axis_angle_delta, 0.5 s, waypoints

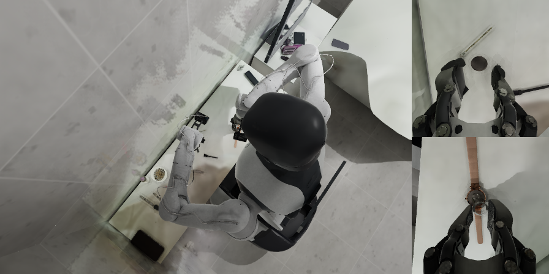R 226 -140 30, -10 24 -97, 91 42 1, 23. L 364 33 32, 5 -26 -97, -98 -18 0, 38. Camera 144 247 1383, 13 -17 -98, -78 -62 0

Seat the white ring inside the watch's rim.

right position: -1.0 0.7 -0.9; rotation: -0.25 0.96 0.15 0.7; gripper: 2.0
left position: 0.0 0.0 0.0; rotation: 0.43 -0.90 0.03 0.1; gripper: 3.9
